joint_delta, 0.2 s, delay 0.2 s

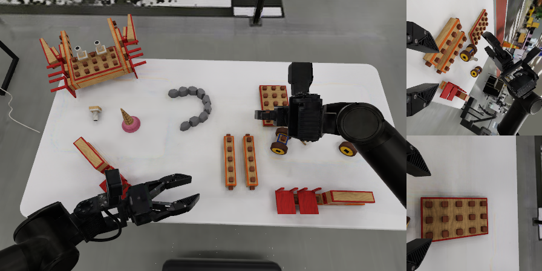R joints -46 -27 46 -82 -95 50 -60, 573 -132 72, 50 1 -87, 2 -100 0, 95. L joints 152 106 100 -107 64 -24 -27, 325 116 119, 34 -91 -24, -85 -40 34, 51. Camera 213 86 740, 39 1 -92, 2 -100 0

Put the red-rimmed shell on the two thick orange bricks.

R441527529624564506604505 L500500500500500500500501
